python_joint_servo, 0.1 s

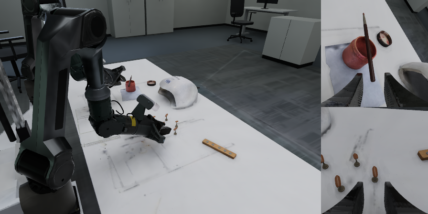R joints 38 114 -21 33 -63 -3, 341 -169 47, 89 8 -45, 9 -100 0, 22. L joints -52 108 -37 -92 -61 -23, 322 198 92, 78 43 -45, 62 -46 63, 23. Camera 58 -661 458, 42 76 -50, 88 -48 0
right.servo_j([0.667, 1.986, -0.360, 0.568, -1.099, -0.046])
right.gripper.move(0.022)
left.servo_j([-0.911, 1.880, -0.643, -1.613, -1.068, -0.401])
left.gripper.move(0.023)

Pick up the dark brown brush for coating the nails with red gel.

right.gripper.move(0.023)
left.servo_j([-0.894, 1.929, -0.681, -1.646, -1.125, -0.444])
left.gripper.move(0.024)
